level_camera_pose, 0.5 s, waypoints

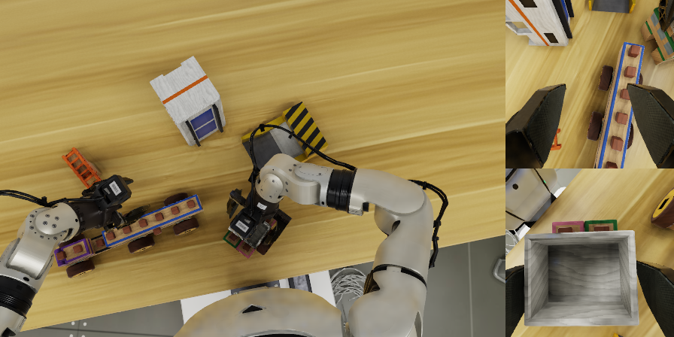R -8 810 48, -29 85 -44, -79 4 61, 79. L -203 733 99, 51 77 38, 58 1 -81, 51. Camera 894, 0 98 20, 100 0 0
R498702262471585456421504561079 L449683275551577538558501419051

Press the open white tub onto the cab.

R497702263470585457420502561080 L449683275552577538558501419051
